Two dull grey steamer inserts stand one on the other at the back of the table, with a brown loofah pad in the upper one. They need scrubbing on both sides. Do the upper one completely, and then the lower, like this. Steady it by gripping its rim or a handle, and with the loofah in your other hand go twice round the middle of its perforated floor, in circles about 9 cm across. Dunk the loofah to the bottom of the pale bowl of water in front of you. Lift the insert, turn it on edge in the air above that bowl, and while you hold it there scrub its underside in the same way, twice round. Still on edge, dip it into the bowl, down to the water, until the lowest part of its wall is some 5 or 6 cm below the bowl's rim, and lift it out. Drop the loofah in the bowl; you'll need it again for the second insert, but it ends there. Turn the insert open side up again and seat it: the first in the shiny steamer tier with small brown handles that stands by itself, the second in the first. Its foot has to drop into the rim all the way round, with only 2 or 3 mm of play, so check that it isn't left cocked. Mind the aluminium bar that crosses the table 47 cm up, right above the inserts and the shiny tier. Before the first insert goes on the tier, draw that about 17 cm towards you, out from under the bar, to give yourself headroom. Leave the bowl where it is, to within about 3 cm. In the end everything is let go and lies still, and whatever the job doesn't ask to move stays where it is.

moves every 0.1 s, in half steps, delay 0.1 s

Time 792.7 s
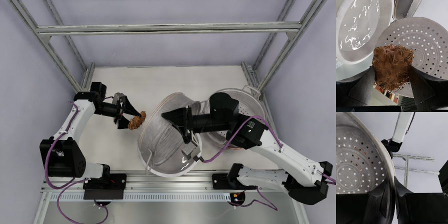C559 R494633322402519497481402499009 L466680345588547505542418539064

R479488486535482514492 L522450513503502470490
R480492487534484512492 L523452518500502470490
R480496487533484510492 L523450518502502469490
R480496487530484510492 L523450518502502469490
R482496489530486510492 L520450510504502472490
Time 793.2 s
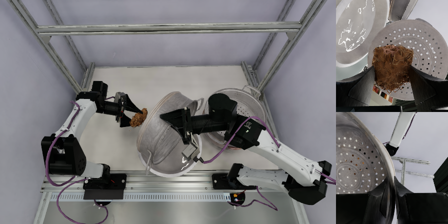C559 R493633321402517495483402494009 L468679348590543505537418544064

R483494488528486511492 L516450505505504474490
R483494490527488510492 L514450502508506477490
R484494489527488510492 L514452499510508477490
R486492491527488510492 L513452498510508477490
R487492492526490508492 L513450498510508477490
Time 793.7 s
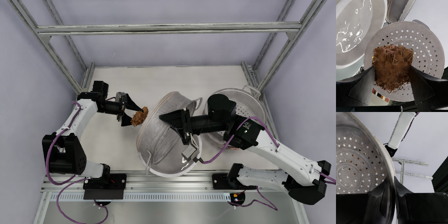C559 R492634321402516493484402491009 L469679349591541505534418546064

R491488494523492508492 L510452497510506480490
R493484498519494508492 L509458498510504483490
R494486499515498506492 L506464498508504487490
R497492502510500503492 L503472498508504491490
L500478497506502495490
